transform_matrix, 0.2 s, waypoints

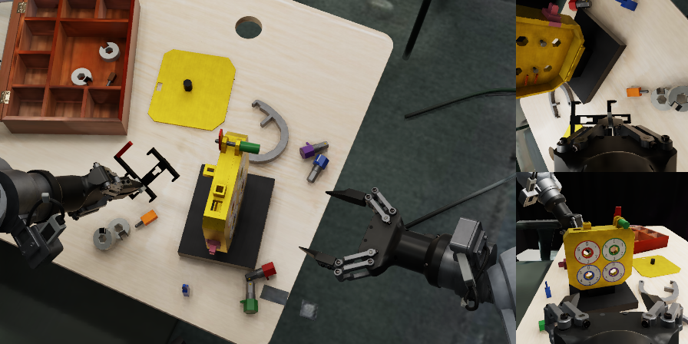R 418 81 117, 5 93 -36, 100 -5 0, 90. L 379 350 67, 56 -34 -76, -59 48 -65, 6. Camera 108 33 1015, 35 15 -92, 40 -92 0
right matrix: 0.019 0.999 0.046 0.418 0.359 -0.050 0.932 0.081 0.933 -0.001 -0.359 0.117; gripper: 0.090
left matrix: -0.583 -0.590 0.558 0.379 -0.809 0.483 -0.336 0.350 -0.071 -0.647 -0.759 0.067; gripper: 0.006

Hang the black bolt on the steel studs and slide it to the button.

left matrix: -0.658 -0.458 0.597 0.379 -0.735 0.562 -0.378 0.341 -0.162 -0.688 -0.707 0.071; gripper: 0.000
